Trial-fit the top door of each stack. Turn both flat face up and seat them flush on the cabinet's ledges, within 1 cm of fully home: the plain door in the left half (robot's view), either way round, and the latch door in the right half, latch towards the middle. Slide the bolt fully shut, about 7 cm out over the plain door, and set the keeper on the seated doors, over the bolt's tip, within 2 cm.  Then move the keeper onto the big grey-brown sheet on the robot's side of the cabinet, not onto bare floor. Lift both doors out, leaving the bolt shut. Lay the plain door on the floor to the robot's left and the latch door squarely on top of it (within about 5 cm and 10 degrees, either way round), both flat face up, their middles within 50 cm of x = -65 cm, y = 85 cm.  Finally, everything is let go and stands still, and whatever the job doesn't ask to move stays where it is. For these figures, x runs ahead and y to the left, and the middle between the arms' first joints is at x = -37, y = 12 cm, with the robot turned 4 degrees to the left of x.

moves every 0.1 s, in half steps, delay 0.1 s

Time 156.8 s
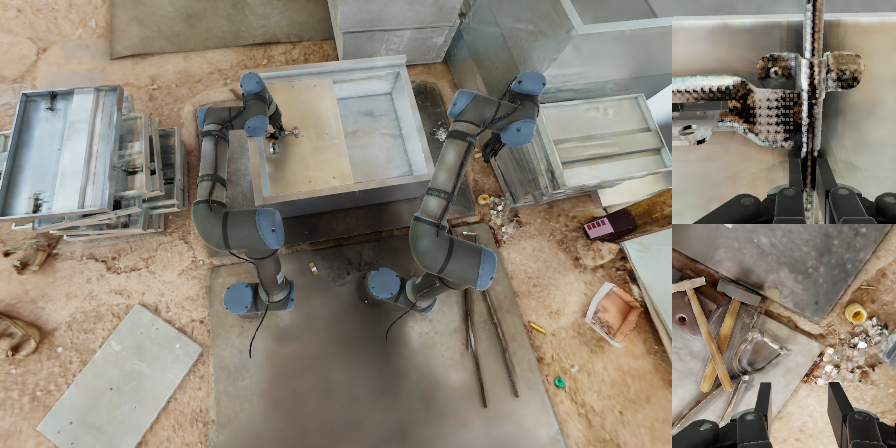C572 R649728386518597487576494565035 L458776438520598509482495598011

L495472496498500514490
L489464495497500518490
L469454491496498522490
L451454488496498522490
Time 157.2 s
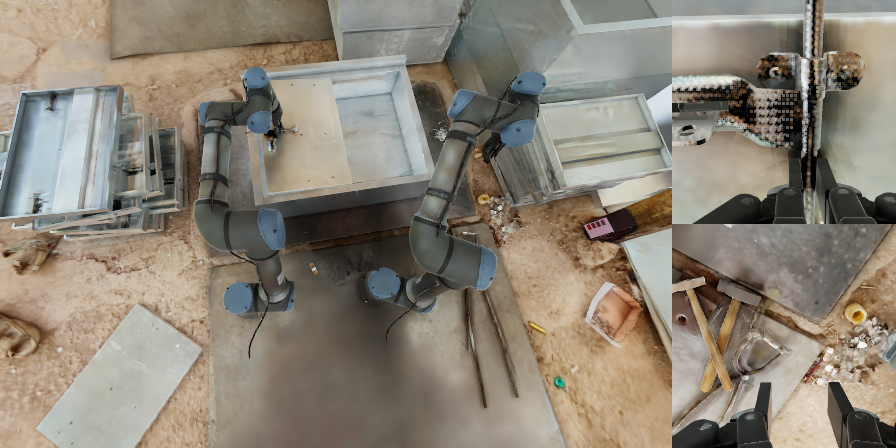C572 R649728386518597487576494565035 L456770438511599508482494598011

L424452482496498522490
L408454480498498522490
L395452476498498522490
L395452476495498524490
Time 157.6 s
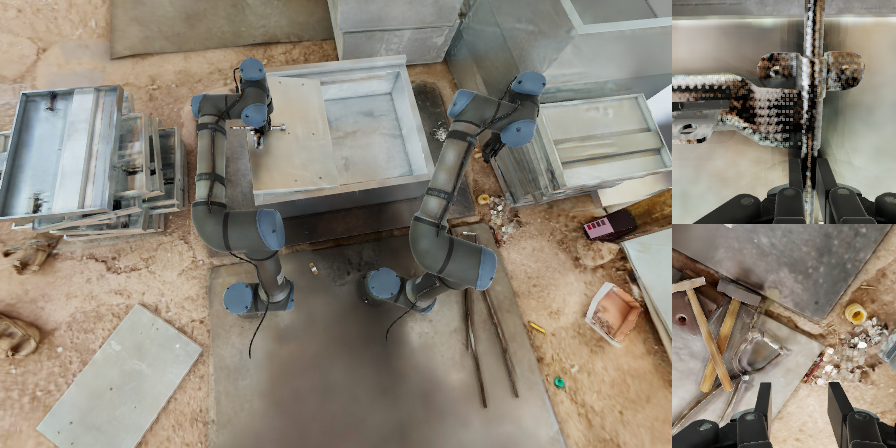C572 R649728386518597487576494565035 L443762435497600506482494598011

L395446476495500526490
L395440476495498530490
L411434483495502532490
L426430489496502536490
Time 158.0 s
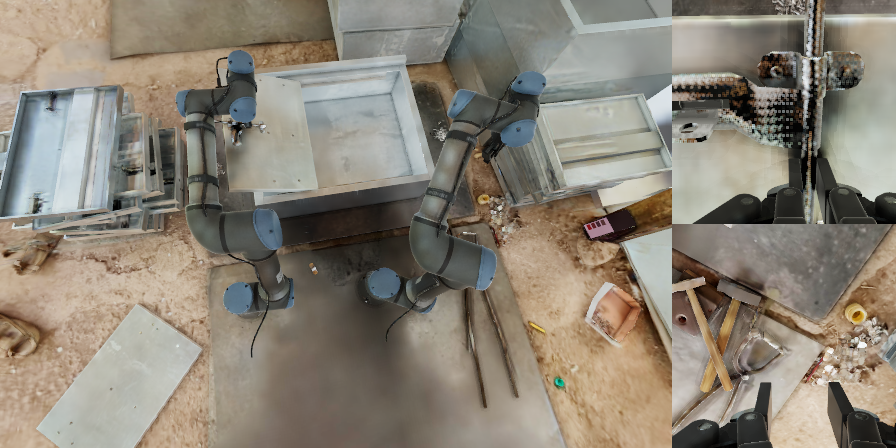C572 R649728386518597487576494565035 L424752431480598503482494598011

L463430506495510538490
L485436514495514540490
L523438528495518540490
L539442530497520539490
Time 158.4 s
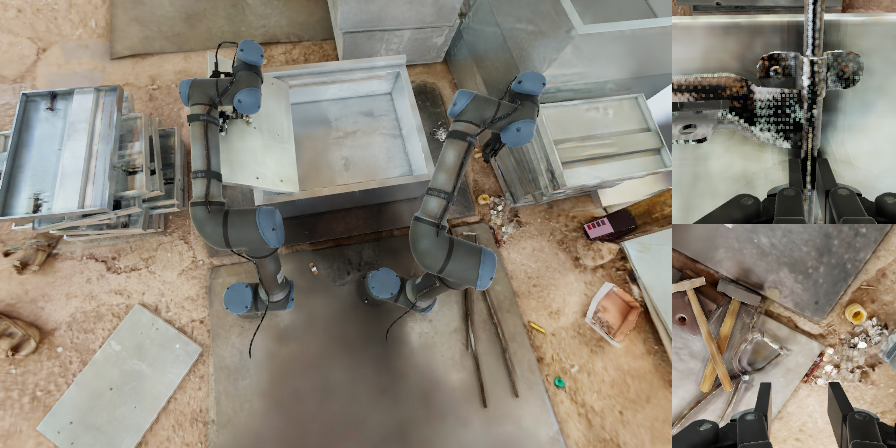C572 R649728386518597487576494565035 L417739432458591502490493599011

L563448529497518539490
L570452524497518539490
L584454520500516537490
L587454517501516538490
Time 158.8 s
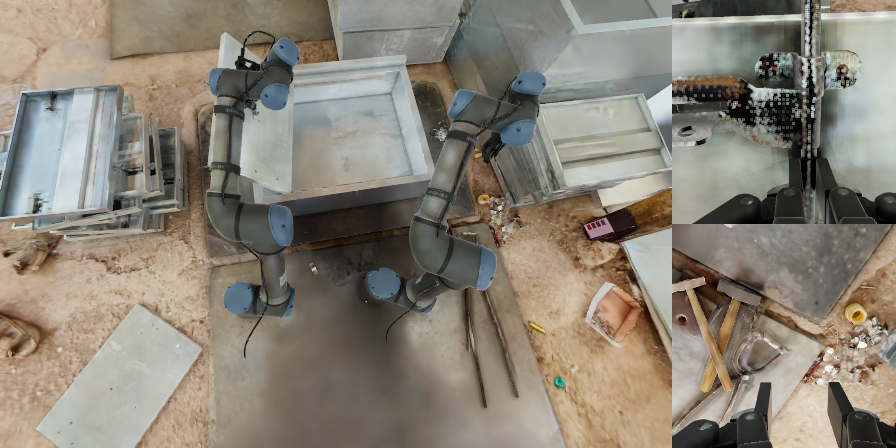C572 R649728386518597487576494565035 L428729437437578507503494600011

L584450512504520537490
L578446510505524535490
L566438502506530531490
L557428496506534529490
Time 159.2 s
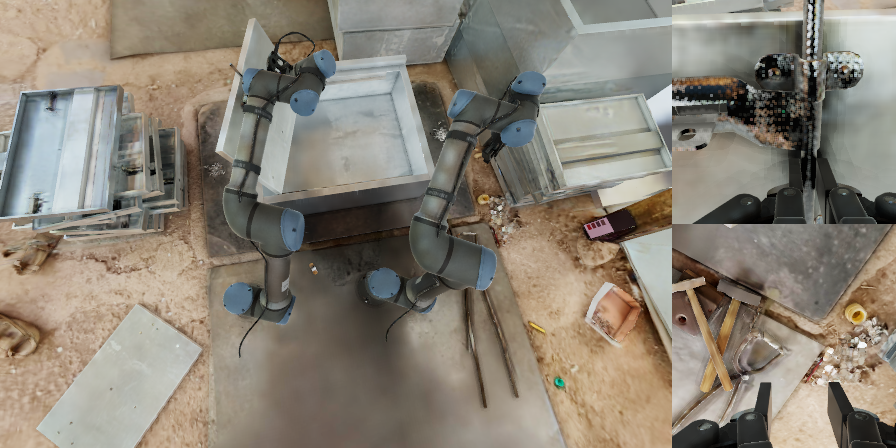C572 R649728386518597487576494565035 L443721439423562518518494598011

L545430482507536527490
L542432471509538528490
L533446459510532524490
L529456456510528524490
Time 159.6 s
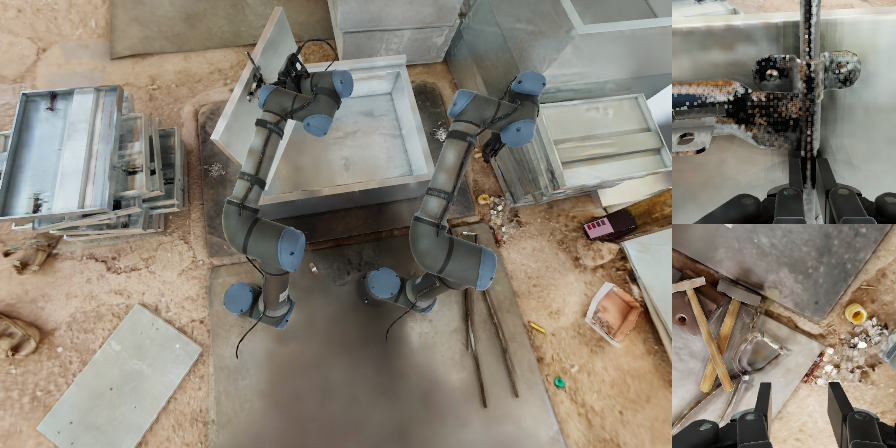C572 R649728386518597487576494565035 L452709436420547538541494591011

L518472466508520517490
L514480473505514512490
L504488487503506505490
L502492492
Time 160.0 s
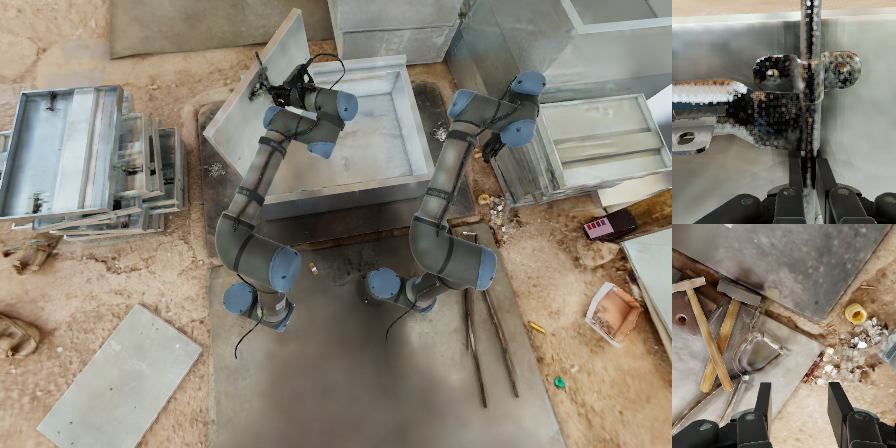C572 R649728386518597487576494565035 L455705431422538550552495585011

L499496498
L499494498
L499494498
L499496498
L499496498
L499496498
L481486494
L461476491499504502490
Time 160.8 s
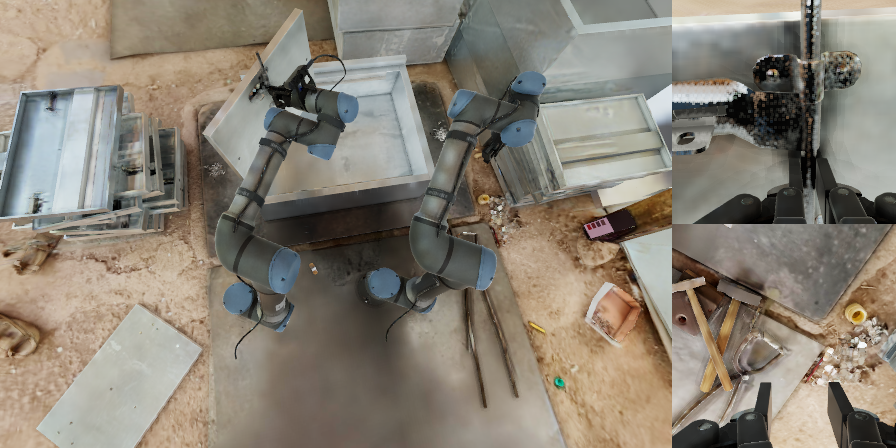C572 R649728386518597487576494565035 L456704430422537550553495585011

L418454482498508501490
L390442476498512501490
L351420469498514501490
L335412465497518503490
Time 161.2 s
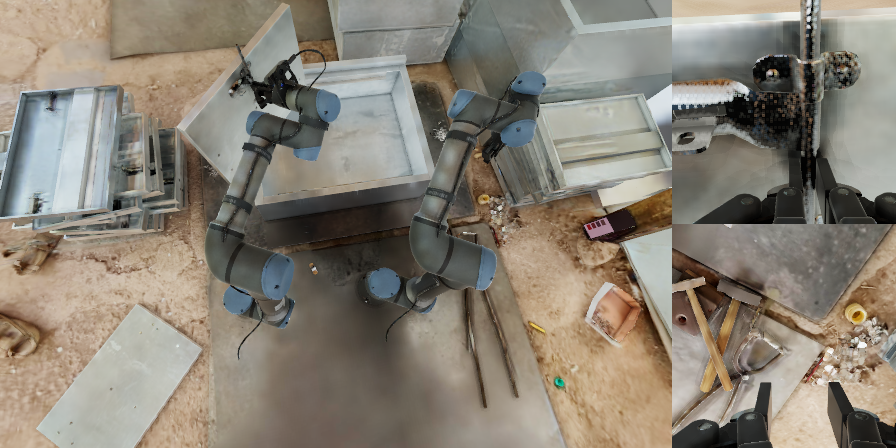C572 R649728386518597487576494565035 L440696427425537554557497582011

L319410458497518503490
L322418454497516503490
L319438443498508501490
L320452433
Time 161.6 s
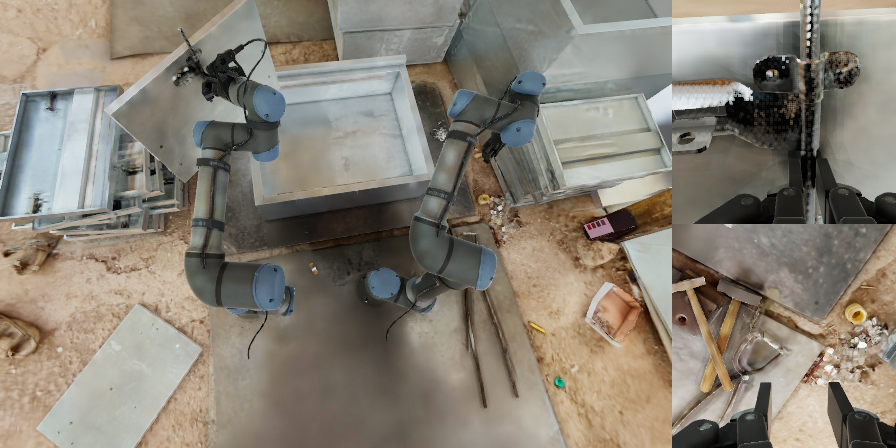C572 R649728386518597487576494565035 L408681420430537561565499576011

L318474418500496500490
L319484412500494500490
L319494406500492500490
L319494406502492501490
